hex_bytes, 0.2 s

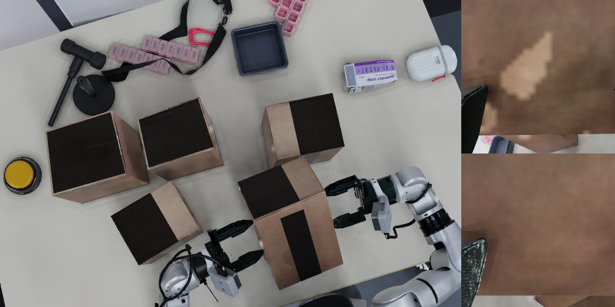R 191 1337 85, -94 4 -33, -25 -72 64, 82. L 44 1336 28, 89 7 45, 26 73 -64, 82. Camera 1547, 0 99 15, 100 0 0

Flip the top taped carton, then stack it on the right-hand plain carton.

8359E98E280176369800082B6287248506E5965000
